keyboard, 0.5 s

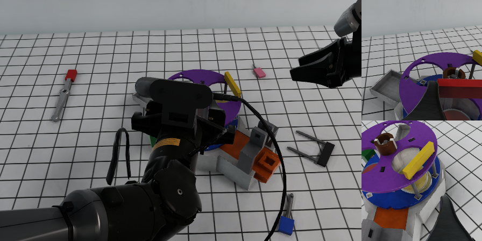R 206 392 439, -77 53 36, 53 20 83, 43. L 8 377 348, 17 28 94, 98 2 -18, 62. Camera 581, -2 77 63, 100 2 0

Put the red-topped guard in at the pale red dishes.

R> x1 L> f1 w2 k2 x6
